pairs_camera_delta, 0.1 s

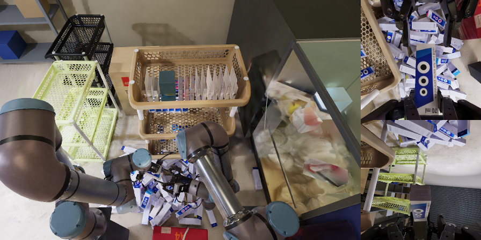R -105 302 1095, -92 -22 33, -35 84 -42, 63. L -197 267 1102, -14 37 92, -34 85 -40, 41. Camera 1028, -1 -56 -83

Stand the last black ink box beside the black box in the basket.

R: position x=+8 y=+12 z=-30 rotation rx=-1.0 ry=+2.4 rz=+1.1 grip=-1 | L: position x=+0 y=+0 z=+0 grip=-40
